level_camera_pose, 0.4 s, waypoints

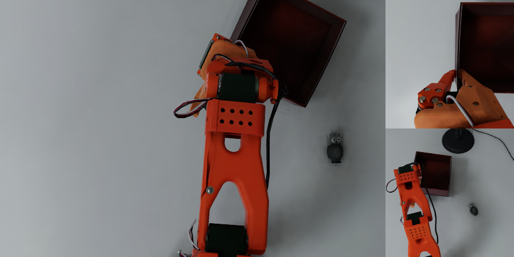R 50 527 111, 3 91 41, 91 15 -39, 3. Camera 606, 2 100 2, 100 -2 0
R512632278503591541591515461003

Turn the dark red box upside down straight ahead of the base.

R506621272500575566578541452000
